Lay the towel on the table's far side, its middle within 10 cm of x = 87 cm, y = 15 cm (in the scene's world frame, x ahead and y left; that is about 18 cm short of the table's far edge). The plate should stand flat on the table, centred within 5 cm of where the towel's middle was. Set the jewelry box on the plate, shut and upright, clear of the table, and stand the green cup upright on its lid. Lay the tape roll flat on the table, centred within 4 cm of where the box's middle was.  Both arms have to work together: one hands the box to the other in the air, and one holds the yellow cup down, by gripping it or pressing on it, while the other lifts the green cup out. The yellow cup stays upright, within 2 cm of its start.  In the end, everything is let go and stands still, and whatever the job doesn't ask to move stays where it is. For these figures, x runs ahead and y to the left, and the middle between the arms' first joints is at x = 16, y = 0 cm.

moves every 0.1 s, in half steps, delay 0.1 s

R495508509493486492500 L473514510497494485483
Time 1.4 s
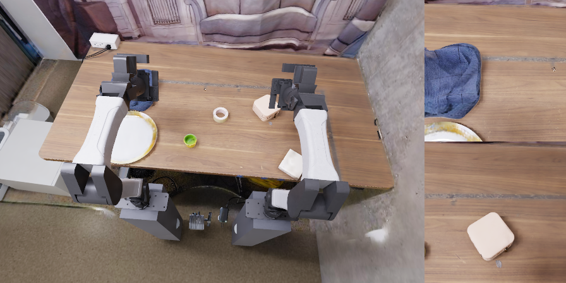C563 R571671377505567574600499494074 L447671386507567574600498493072

R488514516489474482500 L450528520495490469483
R486522524484464475500 L430544527490486457492
R483536522477458471500 L436560530486490448509
R479546520472454468500 L452574532482496443500
R479546513470452469500 L455572530482496439500
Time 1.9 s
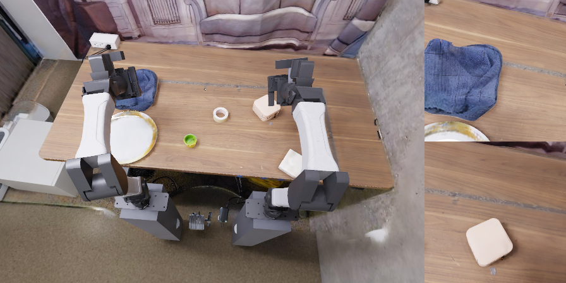C563 R571671383503568573599488508074 L431674390508567574598481507057

R479546509468450468500 L453564530485496438500
R479548504468450468500 L449552533488494440500
R481550501466450467500 L446544534490492441500
R481552501465450468500 L444544533490490441500
R481552501465452468500 L444548530488488440500
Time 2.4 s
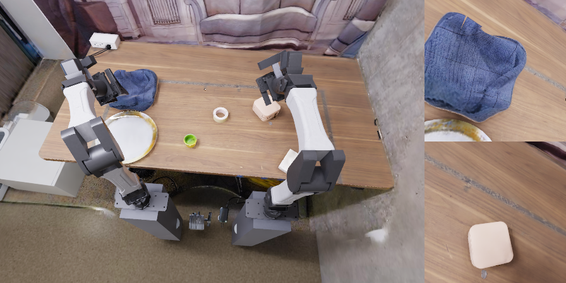C563 R567674389498575566589471536074 L416685396522568570585452520057

R481552501465452468500 L442554525486486439500
R482552499465452468500 L444556521485486438500
R484550500465454468500 L444556517481484436500
R486550501465454468500 L445556515479484435500
R487548499466456467500 L446556513480484434500
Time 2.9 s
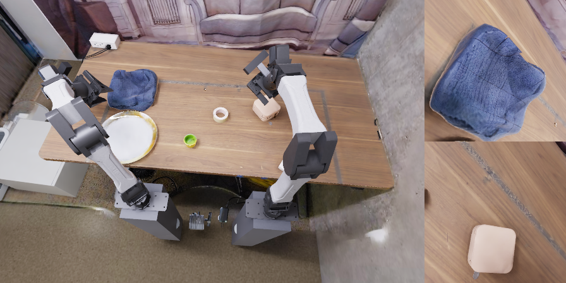C563 R563678395494584554567463564074 L396694404533562571562429534057

R489548499464456466500 L440558516481482436500
R490548497465456464500 L433562521484482440500
R490548501466458467500 L453568522487486451500
R490548501468460468500 L477574517488490461500
R493544500470466471500 L510566506487496467500
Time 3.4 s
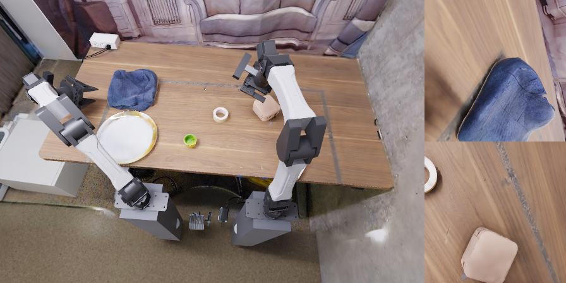C563 R559682400496590544542462582074 L380704410538557573539419543057

R495542497474472473500 L520558505490500473500
R498538492475478479500 L522546506493502480500
R499536490478482483500 L522542506494502483500
R501534487478488485500 L522540506495502485500
R503532483480490486500 L523540504495504485500
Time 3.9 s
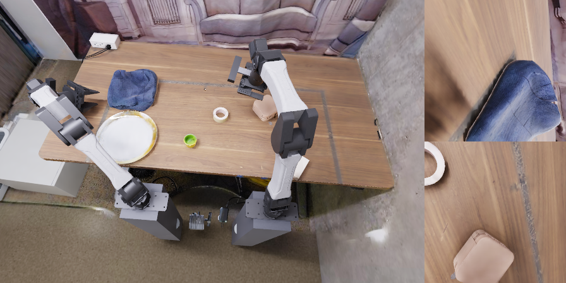C563 R557684404498592540529463588074 L380707410540557572534418546057

R502532480481494489500 L524540502495504485500
R502530480483496490500 L524540502495504485500
R502530480483496490500 L522540501495504485500
R504530481484496491500 L523540500495504485500
R503528483485496494500 L522536499494504487500
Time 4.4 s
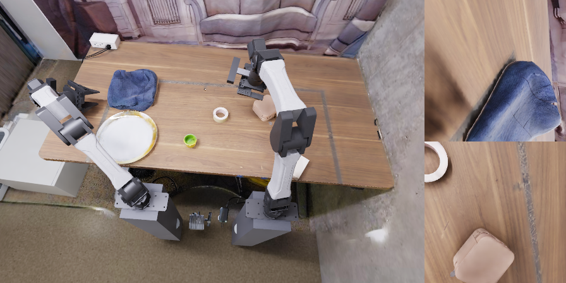C563 R557685403500593537526464590074 L381709411541556572533417546057

R503518486489498496500 L515522497496502491500
R503510490493500496500 L509508496499500495500
R502504497 L506502494
L502500497
L498496499
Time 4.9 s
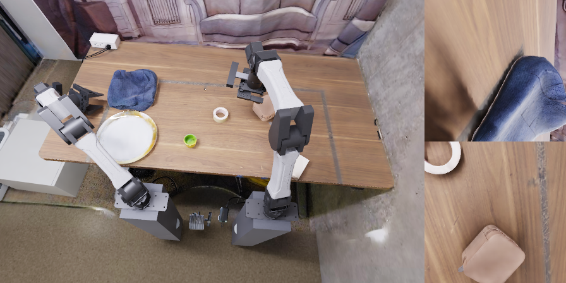C563 R557688401502595531524469592074 L384713411545555570529417548057

L496492500
L497492501
L497494501
L497494501
L498494499
L498494499
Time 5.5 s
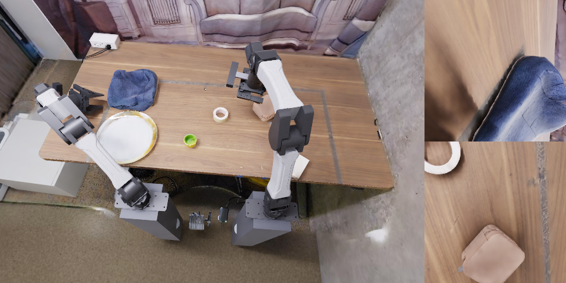C563 R557688401502595531524469592074 L383713411545555570529417547057

L498494499
L498494499
L498494499
R496526523506500501500 L498498503
R492552546512498502500 L496502507502498504500
R491582548511498501500 L498508508
R494604543504498500500 L502512508
R496602535500498500500 L504512509501498503500
R499586534 L503510511
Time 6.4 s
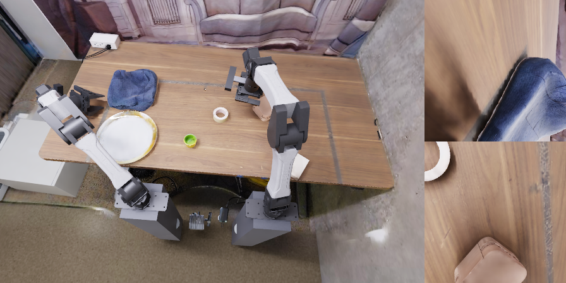C563 R557699405502595532524469592074 L383715411545555571528417547057

R501570531504498500500 L506510513501496503500
R506562526 L510510515
R509556521 L518508517
R512554516502500501500 L518498522
R510548510 L525498526
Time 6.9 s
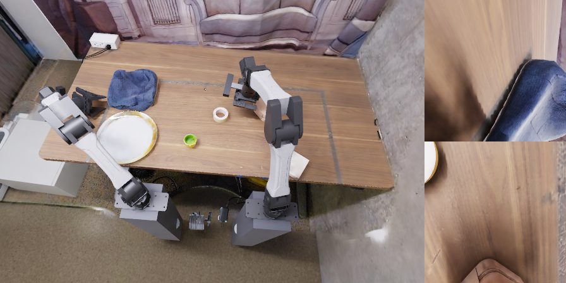C563 R556712409502595531523469593074 L385718412544554572526416547056

R509542508500500500500 L526498527
R509532505 L527498525499502506500
R510524503 L527496525501502505500
R511518501 L516498516504502505460
R509516501 L508502509505500503460
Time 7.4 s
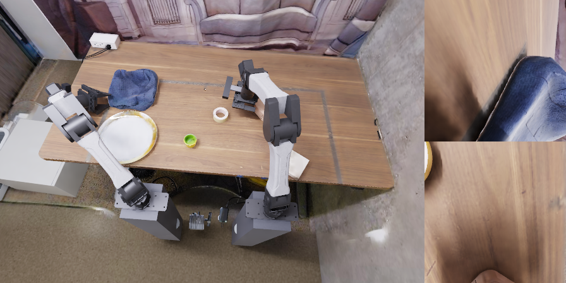C563 R556716410502595531522470593074 L390718416545553572527415546049

R510516499 L502506504506500501460
R510516499 L500508500507500500478
R510512499 L499508497508500498491
R508506502 L500512493504498498491
R505502503 L501512491499498497491
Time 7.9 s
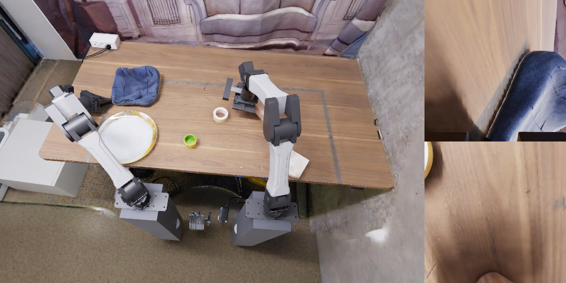C563 R556718410503595530522470593074 L391720416546550573526414543009

L501512489495498497491
L500504488491498499491
L498496487490498501491
L497486489491498504491
L493478492493498505491
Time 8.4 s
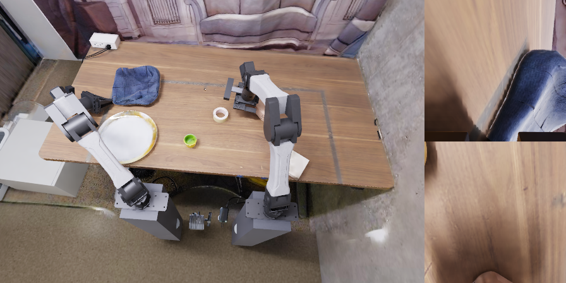C563 R557718410503595531522469592074 L392720416547549573525413542009

L492480493493498505491
L490482497494498506491
L489486499496498507491
L489486499496498507491
L488484500498498508491
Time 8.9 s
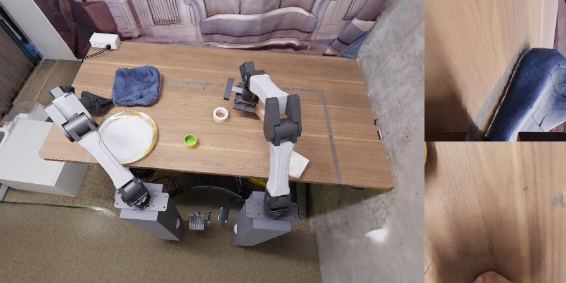C563 R557718410503595531522469592074 L393719415547550572524414544009

L488484500498498508491
L488486500498500508492
L490488501500500507491
L493494500
hold
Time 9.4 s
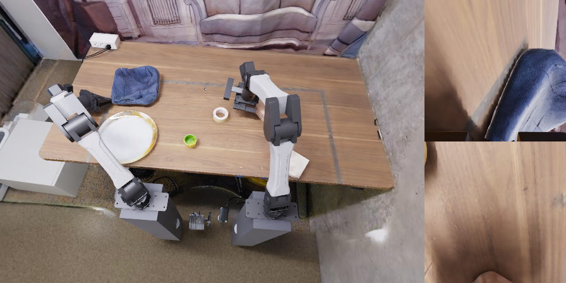C563 R557718410503595531522469592074 L391718415545553572527415546009

hold
hold
hold
R514500496 L512500519
R526500492 L525496537499502497492
R545500486497506501500 L546496561
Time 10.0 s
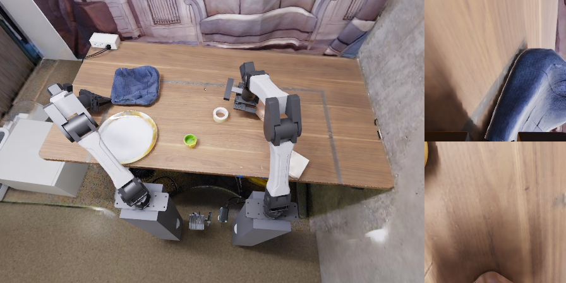C563 R557719410503595530522470593074 L391717415545553572527415546009

R560490488499512502500 L563496580501506498492
R567482488501518503500 L586504591500508496492
R570480482499520502500 L597510592500510496492
R569478475499522502500 L597524588497506494492
R570476471497522501500 L595536584495504493492
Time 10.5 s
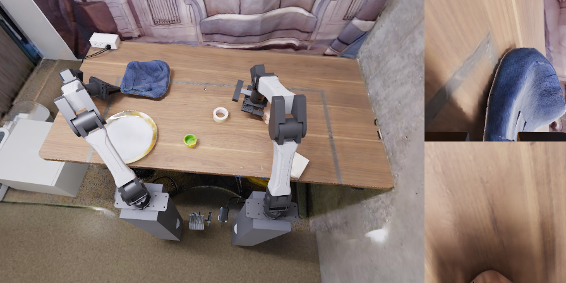C563 R568722407503596526530474592074 L403711428547553571533415542009

R583476460496528502500 L595548580492500491492
R595476451495532501500 L597552576492500491492
R603478441492534502500 L600550575492498491492
R603480432490536501500 L601546576493498492492
R595478430490534501500 L602544575493498492492
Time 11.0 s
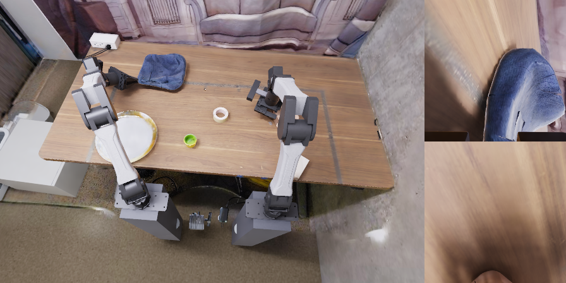C563 R586722401505597523547477585074 L424711443550553568533416542009

R592478424488534500500 L603546573492498493492
R589478422490534501500 L604548569492498493492
R588478419490534501500 L605550567492498493492
R584478417490534501500 L601552560491498492492
R581478415490534501500 L596554557492498493492
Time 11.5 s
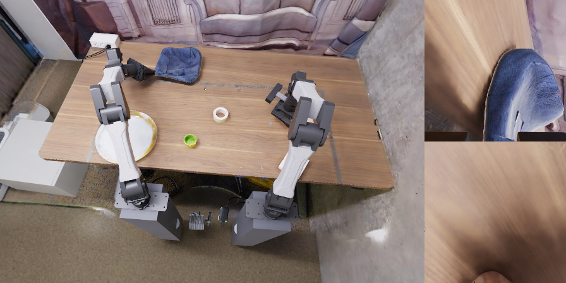C563 R602722391507598518562482576074 L441711454551553568534415541009

R576478412489534503500 L584552550494500494492
R573476408490532501500 L575550543494502494492
R570476406489534503500 L551552527492500493492
R566476404491534504500 L532558512490500494492
R563476402489534503500 L522566499485500494528
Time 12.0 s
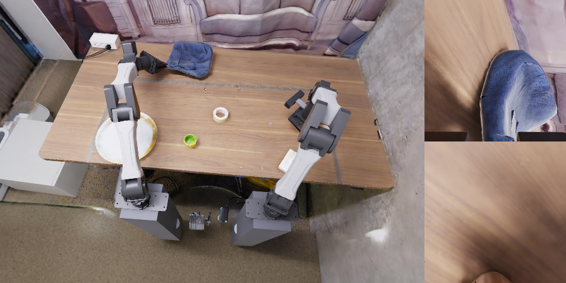C563 R620723375507599511578488561074 L453709464551550569535414537008

R558478399491534504500 L518566497485500494528
R551476398491534504500 L514554492488502493539
R546474400493534505500 L511544485488502493517
R541474397493534505500 L496524475491502495506
R536476396493536505500 L483506465493500496500
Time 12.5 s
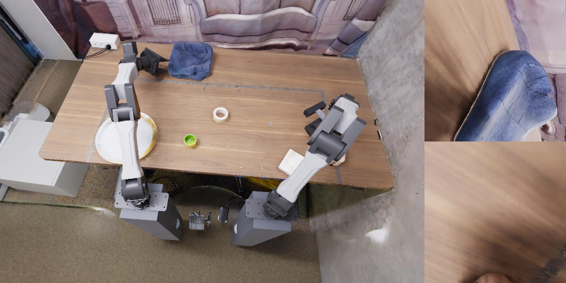C563 R632723357505600504590494543074 L453710463552551569535414538051

R525476399494534506500 L479496449495498497493
R520476405495532504500 L476468445502498497493
R510476414495528504500 L471446446510496499500
R504476421495526504500 L471440451516496500500
R501476427495524504500 L473450443516496500500
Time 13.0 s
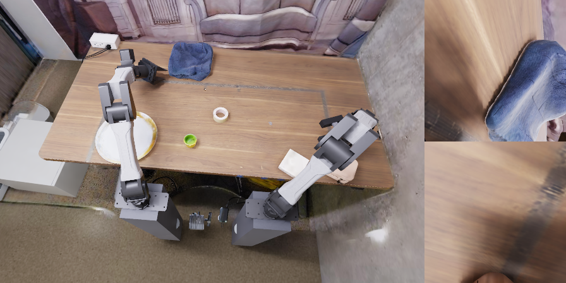C563 R638724341502600501596498527074 L450713452550557565532418547043

R501476427496524502500 L475464435512496500500
R492474445496522502500 L476476429507496500500
R487474463496518502500 L474480428507496500500
R470468488493510508500 L474480425508496502500
R457462503489506512500 L473478422508496502500
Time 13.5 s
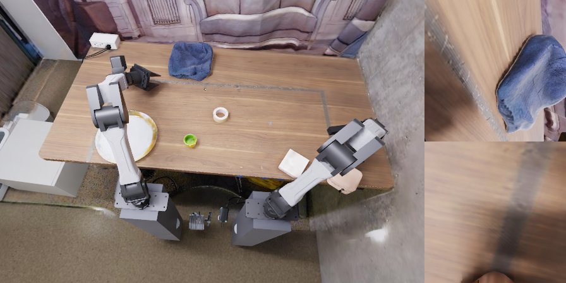C563 R639724331499600499599501515074 L444708436546558568529418550043

R461428519496506511500 L473478422508496502500
R474394538505508507500 L473480422508496502500
R479388525517520507500 L474486421508496502500
R475396499524530511500 L478490418506496501500
R459414472523538520500 L479492416506498501500
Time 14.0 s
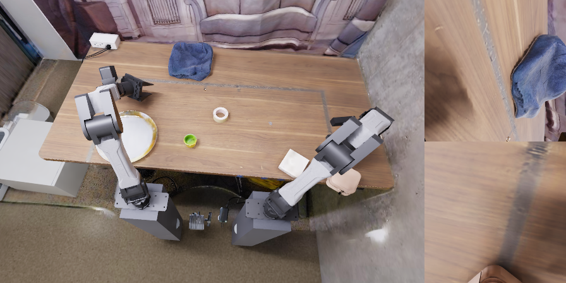C563 R636713336495600502599505512074 L439706421541559570526419553043

R455424458523544525500 L479492416506498501500
R461432459524546523500 L481494416506500501500
R462438469527544522500 L482494414506500501500
R465444473527544522500 L485498413504500500500
R466450476528544523500 L487500410503500499500
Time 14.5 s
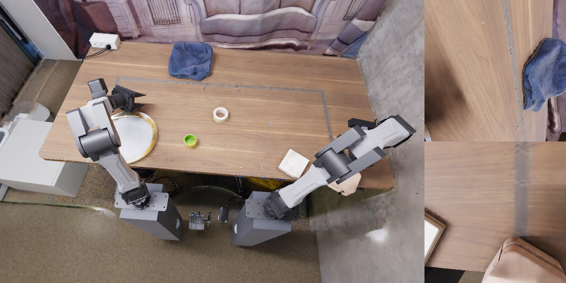C563 R631705328485597518598518488074 L433704405536559572524419554043

R466456476527544525500 L489506406499502497500
R467460477527542525500 L492510401498502496500
R466464478526542527500 L494512398496502495500
R468466479526542527500 L498514395494502494500
R471466481526542527500 L501514397494504494500
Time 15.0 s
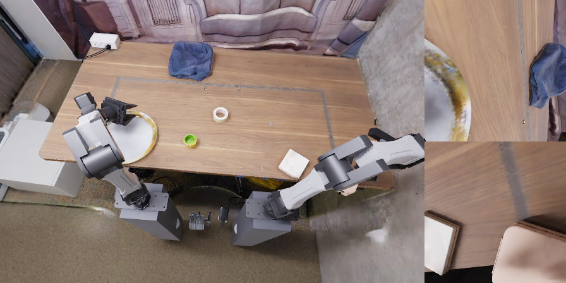C563 R629701321479589540586536464074 L425702387530559575522419555043

R473466482526544527500 L503516398494504494500
R478468485525544526500 L506518397494504494500
R480472486526542527500 L508518397495506493500
R483474486526542527500 L508516397495506493500
R487478486526542527500 L509516399497506494500
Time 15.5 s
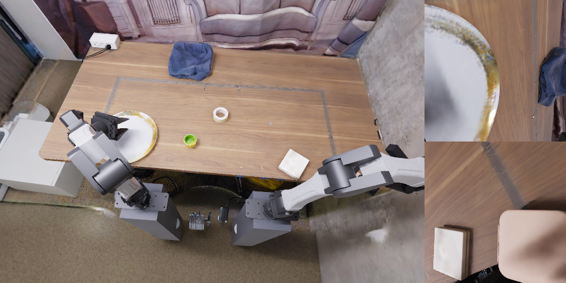C563 R628699315481579559568553450074 L420702370525561575521421558043

R489484487525544528500 L512516403498504492500
R493488489526544531500 L512516406500504493500
R497492489528542532500 L512516410500504493500
R502496488528542532500 L515514414501506494500
R505498487528544532500 L513512420501506494500
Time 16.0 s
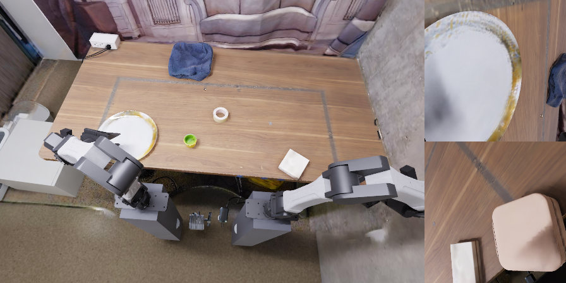C563 R629699310490566574546569444074 L414704353520563575518423561043

R509500489528544532500 L510510425503504495500
R519504488527544529500 L506510430502504497500
R529508486527544529500 L502508432504504498500
R534516485525542526500 L491506435504502498500
R539522481523542525500 L482506435504498498500
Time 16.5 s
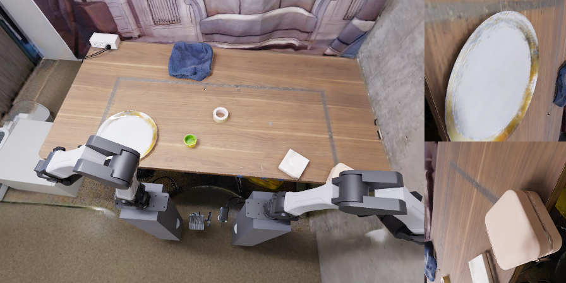C563 R631701307499554584519583447074 L412705339517564575514423562043

R533522482519536520500 L482506443504498498500
R532520484516530516500 L487508451501498498500
R526514487512524511500 L493508464
R522512490509518508500 L495508472501500498500
R517508494508514507500 L498508480
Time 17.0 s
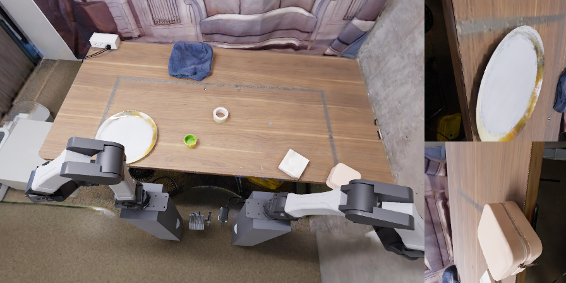C563 R635705304510545589498589455074 L407706330512563577511422562043

R514506496506510506500 L499506486
R511504497502506504500 L500506493
R508502498502506501500 L500506496
R507502495 L500506496
R506502497 L502506497
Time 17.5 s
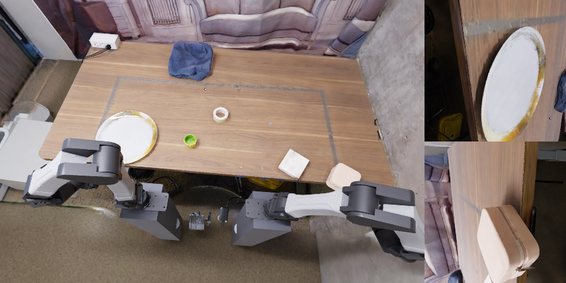C563 R636706303512543589495590457074 L407706328512563577511422562043

R506500497 L501506498
R505500499 L501504498
hold
hold
hold
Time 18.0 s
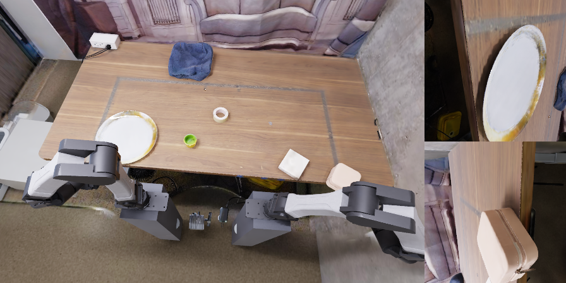C563 R637706303514543589494590457074 L407707327513563577510422562043

hold
R501522510515498497500 L492522518505496503500
R502546520532498493500 L486544536509494508500
R509570528539502492500 L499554546511496504500
R513576533540504491500 L517554551513498498500
